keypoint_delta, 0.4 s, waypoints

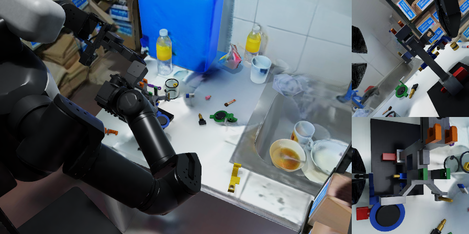R -122 969 825, 23 90 37, 82 3 -57, 7. L -117 877 1006, 79 26 -55, 25 68 69, 13. Camera 1068, 0 76 65, 100 0 0

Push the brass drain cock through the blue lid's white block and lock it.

R508492522507499497496499504 L501500501498498496500504502
